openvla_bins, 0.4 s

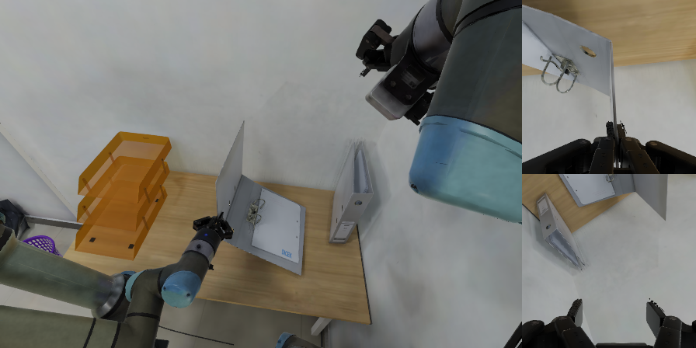R 201 -145 407, 11 -7 99, -76 -65 4, 69. L -137 142 842, 15 -40 90, -97 -25 5, 4. Camera 986, 4 -69 -73

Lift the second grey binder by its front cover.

128 128 128 128 128 128 201 143 135 126 132 121 167 0
